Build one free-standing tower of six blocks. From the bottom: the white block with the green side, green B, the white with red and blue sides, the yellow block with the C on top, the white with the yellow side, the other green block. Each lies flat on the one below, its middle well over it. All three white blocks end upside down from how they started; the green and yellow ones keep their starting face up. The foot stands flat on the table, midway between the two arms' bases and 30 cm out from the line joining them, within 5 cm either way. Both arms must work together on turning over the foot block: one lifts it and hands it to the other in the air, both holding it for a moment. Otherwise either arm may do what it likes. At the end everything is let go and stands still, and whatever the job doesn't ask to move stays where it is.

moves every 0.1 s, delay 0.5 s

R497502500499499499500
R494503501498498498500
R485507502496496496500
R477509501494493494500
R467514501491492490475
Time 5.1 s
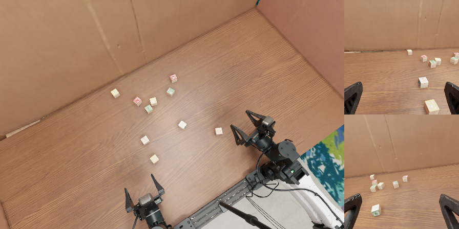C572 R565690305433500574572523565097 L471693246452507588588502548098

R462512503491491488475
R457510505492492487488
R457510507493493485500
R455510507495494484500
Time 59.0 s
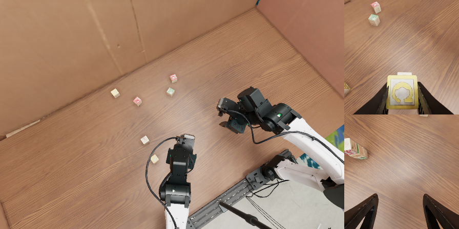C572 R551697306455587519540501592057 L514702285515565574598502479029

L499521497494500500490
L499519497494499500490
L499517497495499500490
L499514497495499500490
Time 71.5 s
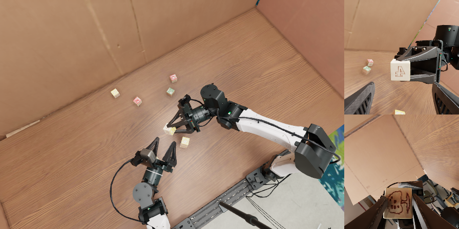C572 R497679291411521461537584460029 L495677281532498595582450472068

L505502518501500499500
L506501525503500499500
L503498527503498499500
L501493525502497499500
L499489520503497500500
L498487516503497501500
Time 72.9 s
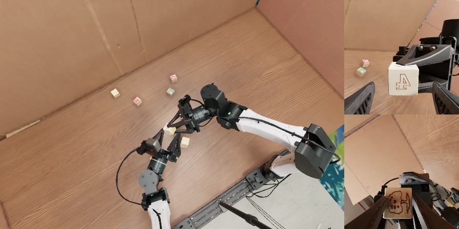C572 R497679291411521461537584460029 L500681289534497594580449469068

L499497501
L499498501
hold
hold
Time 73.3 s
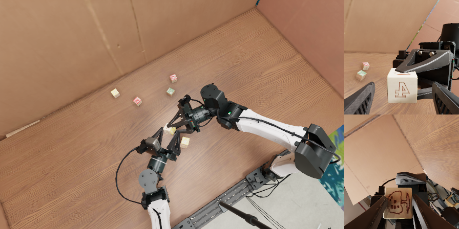C572 R497679291411521461537584460029 L499679291533496594581450470068

hold
hold
L500499500500500500460
L500500500500500500460
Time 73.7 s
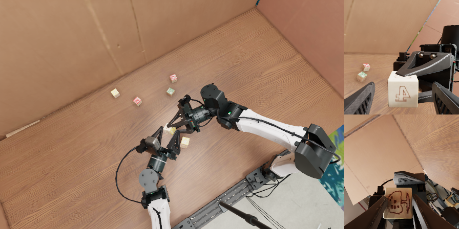C572 R497679291411521461537584460029 L499679291532495595581450470068

L500500500500500500471
L500500500500500500488
L500500500500500500489
L500500500500500500490
L500500500500500500490
hold
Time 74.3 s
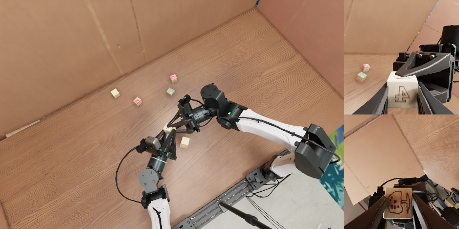C572 R497679291410521461537584460029 L499678291533495594581450470030

R501500501500500500540
R502500502500500500540
R508500507500500500522
R514500511 L499500499
R518500516 L498499496
R520498516502498501500 L496499493
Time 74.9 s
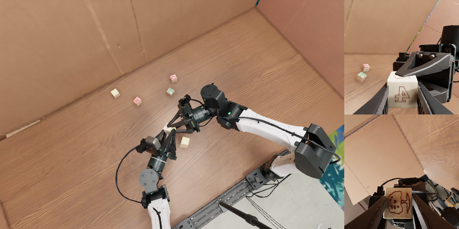C572 R497679291410521461537584460045 L499678291533495594581450470030

R514501518508499501500 L497499490497500500490
R507501520515501502500 L497499486494499501490
R497505527526503501500 L501497485491498503490
R491512536534505499500 L504496486489497506490
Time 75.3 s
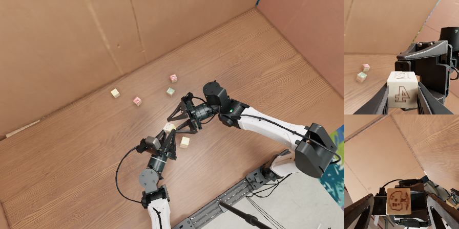C572 R500680296410522463538582458067 L499678291533495594581450470030

R487523547542506495505 L507495490485497510490
R485535555546506490505 L510493493484497514490
R486542560549503485500 L511492495483500518490
R486543562551499481500 L509494496482501521490
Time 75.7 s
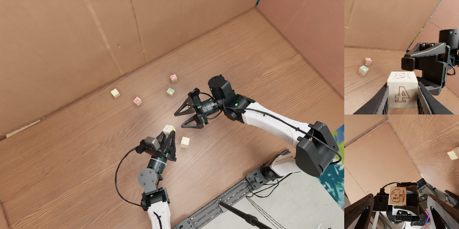C572 R505683301410527466539584463067 L499681289532506595580445476030

R487541562553494478500 L508496497481504523490
R488540562553490475500 L508498498480507524490
R488541560551485472500 L508504499477510526490
R488542559549481469500 L508507499476513527490
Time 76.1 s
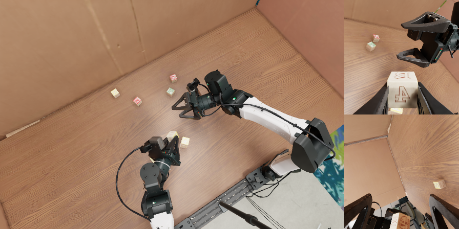C572 R502690313412544483545589496072 L503685285530536588584445494030

R488543555545478467500 L507507499477516528490
R489544551542476466500 L507509500478519527490
R491541543535477469500 L506511501481519525490
R493538536529479472500 L505514503483519522490
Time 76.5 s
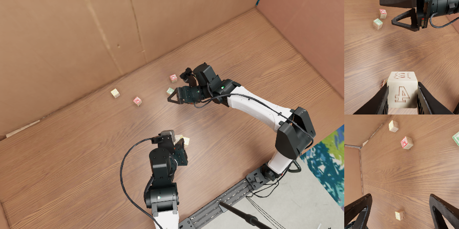C572 R500702332425566503562568538072 L508687282525568569593463502030

R495530524520485480500 L502514503488515517490
R496524515514489486500 L501512504492512513490
R497517507508494491500 L499508502495507508490
R496513503505496494500 L499505501498505505490
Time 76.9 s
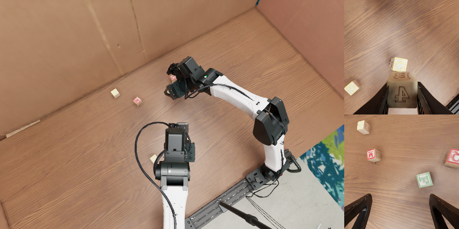C572 R497714347447583518565526571072 L513691281516590540599486492030

R495512500502498495500 L499503500499503503490
R494513499501498496500 L500502499
R493513499501499497500 L501501498
R494513498500499497500 L501501498
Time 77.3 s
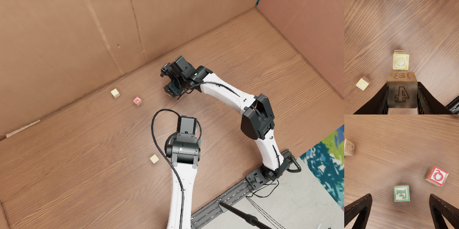C572 R497719353456586526558505581072 L514695282507596527598498480030

R495512497 L501501498
R497506499 L501501499
hold
R500498501
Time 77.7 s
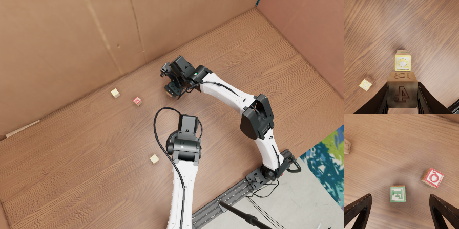C572 R497720354457586527557502582072 L514696282506596527598500479030

hold
hold
hold
R501504500 L500502502501500499490
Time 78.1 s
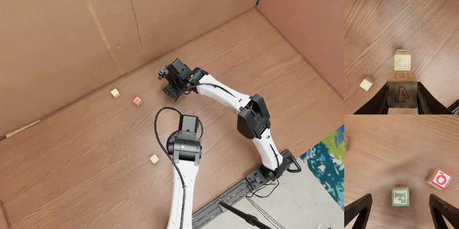C572 R496723353459587527556501583072 L514696282505596526597501477030

R502508500 L501504504
R503518499500499500500 L502507508503500499490
R506529498499498499500 L503512510504500499490
R509536495498498497500 L502516507
R508535495498498498500 L501520500
R507532495498498498500 L500522497496499500490
R508530495497499498500 L500522496494499500490
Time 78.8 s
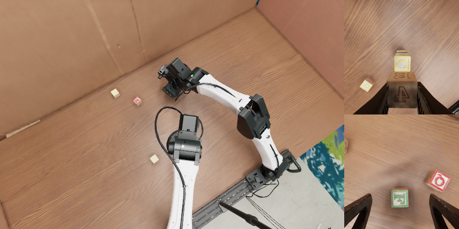C572 R494723354457586528556500583072 L514696284506596528597501477030

R507524496497499498500 L500521495494499500490
R506519496497500498500 L500520495494500500490
R505515496 L500515495496499500490
R505513497 L500513495496499500490
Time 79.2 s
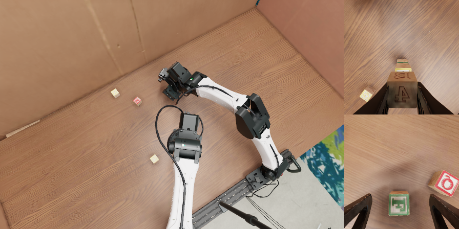C572 R495731353457586528554499584072 L515698287506595532597501477029

R505512497 L500511494497499500490
R505511497 L500511495
R505511497 L499510494
R505511497 L499510494
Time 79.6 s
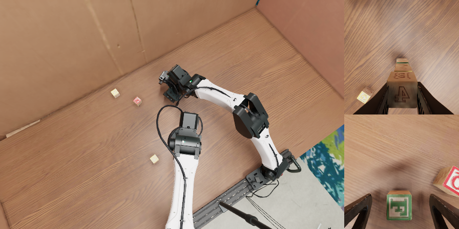C572 R496734353458587527554499584072 L515702287506596528597501477029

R504510497 L499510495
R503507498 L499509495
R502503499 L499506496
L500504498
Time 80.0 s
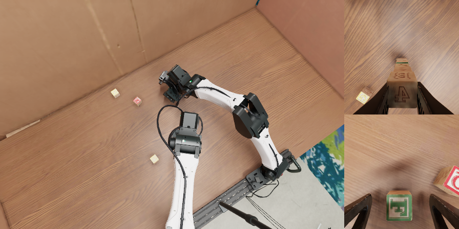C572 R496734353458587527554499584072 L515702287506596528597501477029

hold
R500498501
R500498501
R500498501
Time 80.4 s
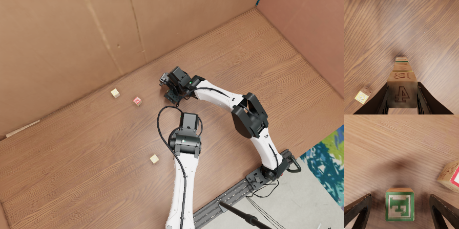C572 R497737352460588526554500584072 L515704286506596526597501477029

R500498501
R500498501
hold
hold
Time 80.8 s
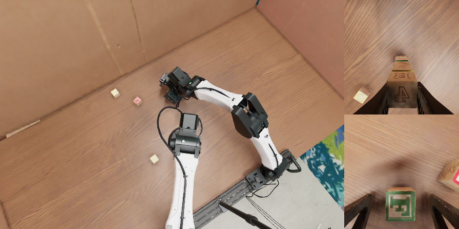C572 R497737352460588526554500584072 L515704286506596526597500477029

R500499501501500500460 L500500500500501500536
R500499501501500501460 L500500500500501500536
R500499501500500500467 L500496499501501500521
R501500499500500500485 L500491499503501499500
R501499499500500500490 L499477499506500499500
R501499499500500500490 L499462499510500498500
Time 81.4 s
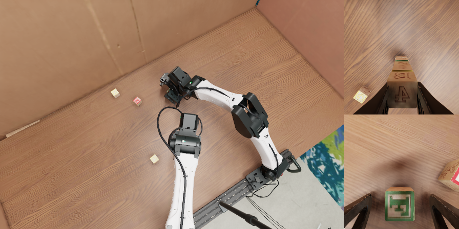C572 R497737352459588526554500584051 L515704286506596526597500478043

R500494500501500500490 L493454494513500497500
R499489500501500501490 L487451490514500497500
R499472500503500503490 L473464480512498496500
R498455498504499504490 L460481471509497496500
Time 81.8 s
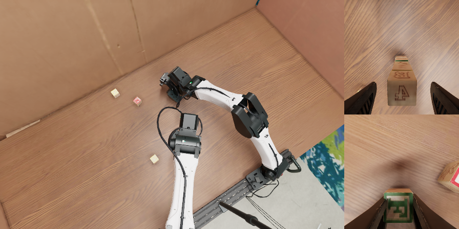C572 R497737352459587526554500584029 L515705286506596526597500478064

R501441488505499505490 L449495462507495496492
R501429481507498507490 L446499458508495496492
R506428464506497506490 L449499458509495497500
R511435451504496504490 L455499462510495498500
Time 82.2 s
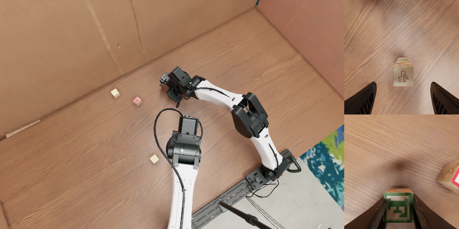C572 R497737352459587526554500584029 L512693283506593537598502479064

R514444437502494502490 L468499472509497499500
R516448434502494502490 L477500479508498500500
R518450434502494502490 L489498489506501500500
R519449434502494502490 L496495494504502500500
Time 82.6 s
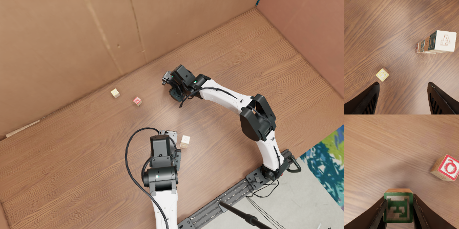C572 R501724348457586528553500584029 L492695269503591542600500493057

R520450435502493502490 L500493498504503500500
R521451435502492502490 L500492499504502499500
R520456438502492502490 L500492499504502499500
R519460439502491502490 L501492499504502499500
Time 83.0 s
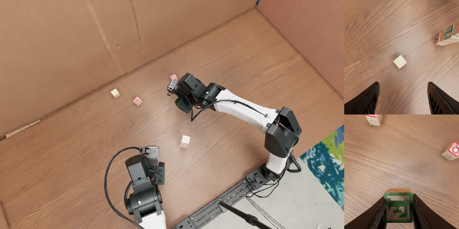C572 R508710326456587522546500589029 L482698261500588547600500500057

R515470448502492502490 L501492499504502500500
R511478456502493502490 L501493500503501500500
R506489471502495501490 L501496500
R504497481502497501490
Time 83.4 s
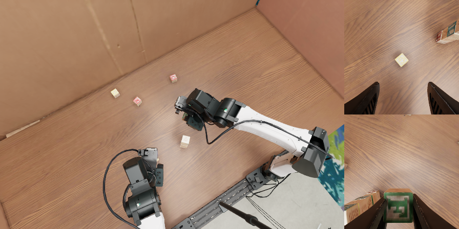C572 R516697303455588516536501593029 L481698261500588547600500499057

R502499491
R501497496503501502490
R498492499503501503490
R499491499503501503490
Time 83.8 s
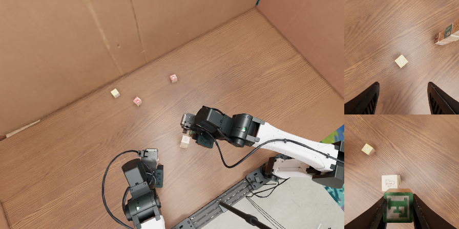C572 R519690287453588510526502597029 L482696261501587550600500498057

R499490499503501503490
R499490499503501503490
R499490499503501503490
R499491500503500503490
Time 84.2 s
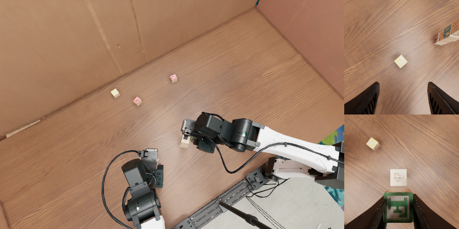C572 R520692285455589509525502597029 L482696261501586550600500497057

R499494500
R500497500
hold
hold
hold
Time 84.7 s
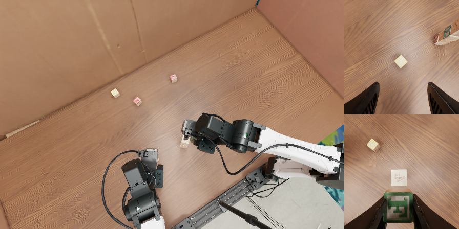C572 R520691284453588511525501597029 L482696261501586550600500497057

R497502500
R493504500500500501490
R487508502501499503490
R483514502501499503490
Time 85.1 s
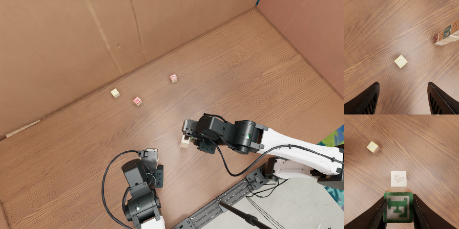C572 R520690284452587512525500597029 L482696261501586550600500497057

R487519502
R490522501499499497490
R494525501498499494490
R497526501497499493490
R498524500497499493490
R498522500498499494490
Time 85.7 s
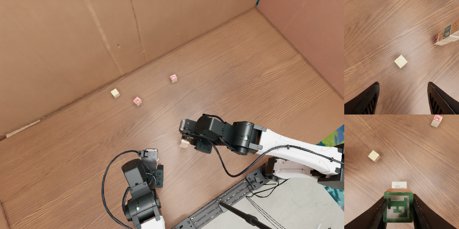C572 R515689285445583514524499597029 L482696261501586550600500497057

R499519500498499495490
R499517500498499495490
R499515500498499495490
R499514500498499496490
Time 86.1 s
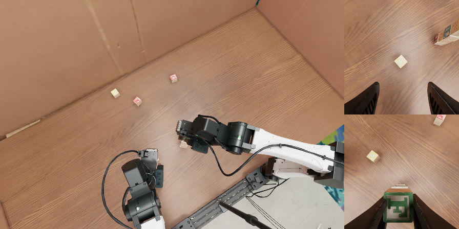C572 R513694285448585513524500597029 L482696261501586550600500497057

R499511500499499496490
R499511500499499497490
R499511500499499497490
R499509500499500497490
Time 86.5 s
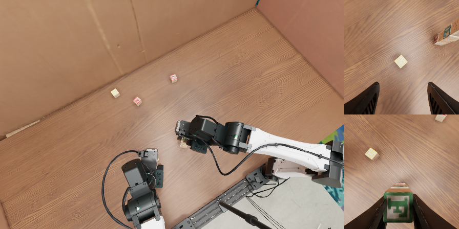C572 R513696285450586512524500597029 L482696261501586550600500497057

R500505500
R500502500
hold
hold
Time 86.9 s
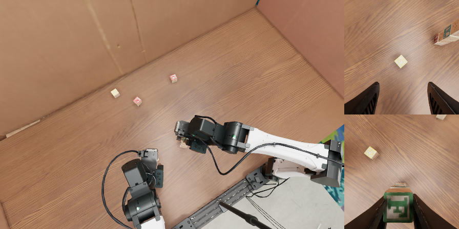C572 R513697285451586512524500597029 L482696261501586550600500497057

R500500500500500500536
R500499500500500500536
R500495500500500502520
R500490499501500503500
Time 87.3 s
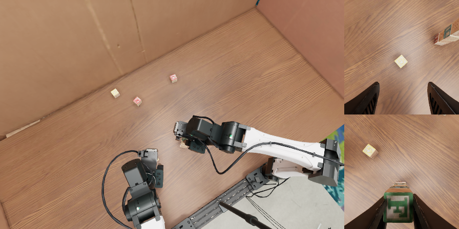C572 R513699286452587512524500597029 L482696261501586550600500498057

R502474499502500507500
R503459499503500510500
R514449495503500510500
R522444493503500509500
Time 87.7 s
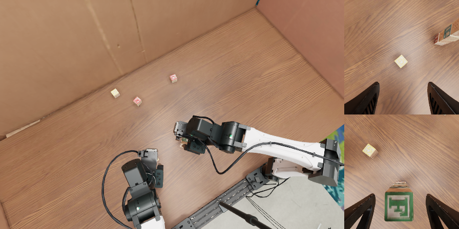C572 R513699285453587512524500597064 L482696261501586550600500498057

R534455489501500504500
R541468487500500500500
R532482490499500500500
R519488495500500502500
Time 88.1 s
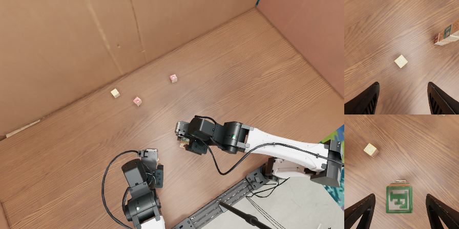C572 R516694285451587512524500597064 L482696261501586550600500498057

R509494498
R507498498
R505499498
R505498498
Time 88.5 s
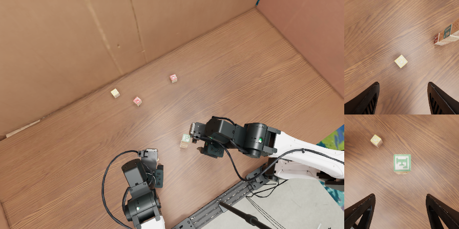C572 R529685280454588512524500597064 L482696261501586550600500498057

R504497498
R504497498
R503497498
R502498499
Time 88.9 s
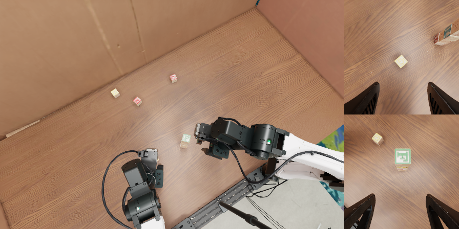C572 R530684280453588512524500597064 L482696261501586550600500498057

hold
hold
hold
hold
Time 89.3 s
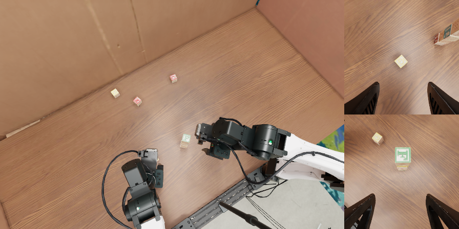C572 R531684280453587512524500597064 L482696261501586550600500498057

hold
hold
hold
hold
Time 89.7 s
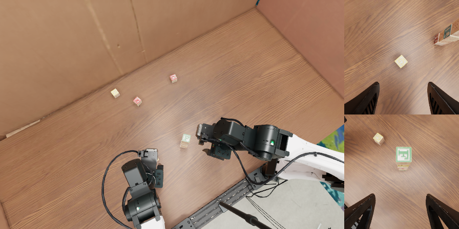C572 R531684279452587511524500597064 L482696261501586550600500498057

hold
hold
hold
hold
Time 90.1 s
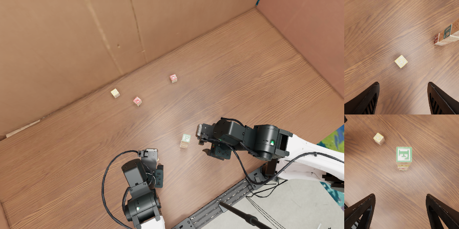C572 R531684279452587511524500597064 L482696261501586550600500498057

hold
hold
hold
hold
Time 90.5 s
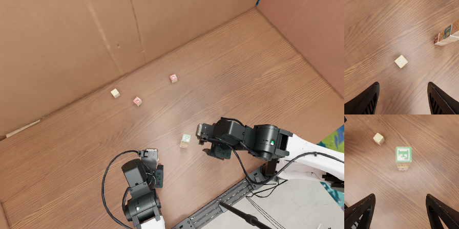C572 R531684280452587511524500597064 L482696261501586550600500498057

done
